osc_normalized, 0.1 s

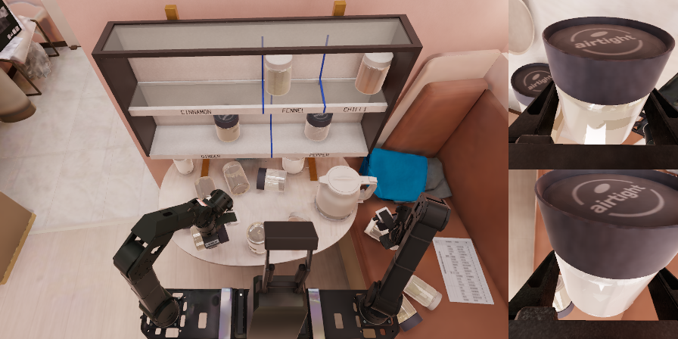R 239 -481 256, 36 -35 -86, 26 -85 45, 85. L 212 195 384, 19 7 -98, -92 -34 -20, 84. Camera -173 23 1320, 57 1 -82, -1 -100 -3

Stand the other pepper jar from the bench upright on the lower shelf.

[0.027, 0.020, 0.101, -0.010, -0.087, -0.026, 0.13, 0.017, 0.010, 0.019, -0.023, -0.030, 0.028, 0.11]
